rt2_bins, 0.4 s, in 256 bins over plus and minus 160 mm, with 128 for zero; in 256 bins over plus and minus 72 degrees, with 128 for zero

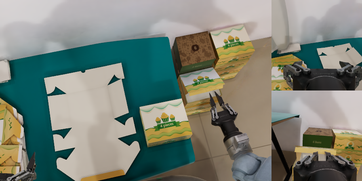R 416 -297 272, 96 4 -27, 6 -100 7, 19. L 299 332 577, 79 -22 -57, -26 -97 0, 104. Camera 116 58 1401, 32 -7 -95, -21 -98 0

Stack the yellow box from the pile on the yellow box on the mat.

0 129 114 118 133 155 129 207 128 128 128 128 128 128 0
